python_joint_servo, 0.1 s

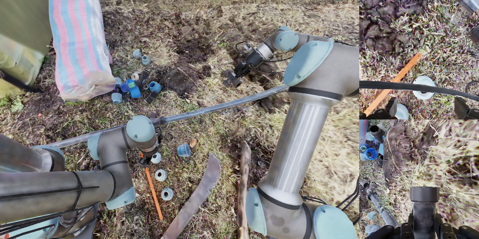R joints 77 -35 66 -82 -56 -235, 673 -263 77, -38 66 -65, 33 -56 -76, 34. L joints 21 -82 144 -151 -90 -314, 244 127 82, 0 0 -100, 91 -42 0, 88. Camera 53 3 872, 42 2 -91, 3 -100 0
right.servo_j([1.347, -0.603, 1.150, -1.439, -0.973, -4.107])
right.gripper.move(0.034)
left.servo_j([0.362, -1.435, 2.509, -2.637, -1.575, -5.485])
left.gripper.move(0.088)

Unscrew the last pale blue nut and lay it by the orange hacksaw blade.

right.servo_j([1.348, -0.592, 1.149, -1.445, -0.976, -4.102])
right.gripper.move(0.052)
